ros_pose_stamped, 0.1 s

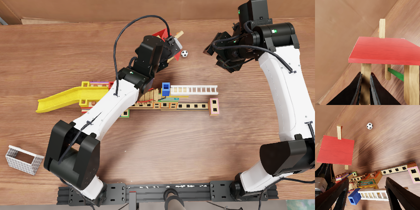R 405 -149 263, 36 36 -86, -42 -76 -49, 53. L 481 29 210, 83 -18 -52, -52 -57 -63, 13. Camera 27 32 872, 34 0 -94, -2 -100 -1
right_pose: {position: {x: 0.4046, y: -0.1489, z: 0.2626}, orientation: {x: -0.930, y: 0.259, z: -0.127, w: 0.229}}
right_gripper: {position: 0.0533}
left_pose: {position: {x: 0.4807, y: 0.0288, z: 0.2104}, orientation: {x: -0.755, y: 0.437, z: -0.466, w: 0.148}}
left_gripper: {position: 0.0129}

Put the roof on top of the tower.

right_pose: {position: {x: 0.4694, y: -0.1251, z: 0.2557}, orientation: {x: -0.867, y: 0.326, z: -0.094, w: 0.364}}
right_gripper: {position: 0.0542}
left_pose: {position: {x: 0.4690, y: 0.0045, z: 0.2314}, orientation: {x: -0.693, y: 0.497, z: -0.488, w: 0.188}}
left_gripper: {position: 0.0000}
